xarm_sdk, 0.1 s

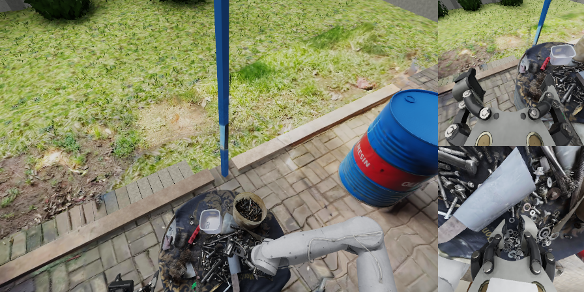R 380 -66 20, 26 17 -95, 67 -74 5, 23. L 456 338 194, 92 -27 -28, -29 -96 0, 121. Camera 222 125 1115, 56 -23 -79, -38 -93 0
right.set_servo_cartesian([380.2, -65.6, 20.0, 177.0, -17.7, 42.8])
right.set_gripper_position(164)
left.set_servo_cartesian([456.0, 338.1, 193.8, 180.0, -73.9, -16.5])
left.set_gripper_position(850)

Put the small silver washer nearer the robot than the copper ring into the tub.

right.set_servo_cartesian([380.1, -64.5, 14.8, 177.0, -17.6, 42.9])
right.set_gripper_position(160)
